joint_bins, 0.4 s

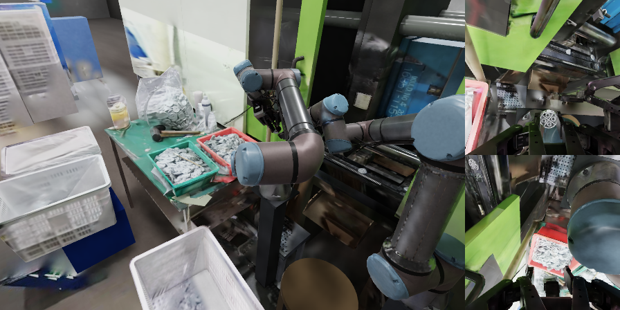R joints 157 -84 117 -168 -78 -33, 67 349 285, 7 74 -67, -95 -16 -27, 50. L joints 145 -144 129 -66 -120 -129, 54 386 287, 33 -39 -86, 3 -91 42, 28. Camera -730 -274 823, 52 65 -56, 78 -63 0

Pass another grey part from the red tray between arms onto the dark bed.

127 128 128 129 129 128 147 128 128 128 128 128 128 52
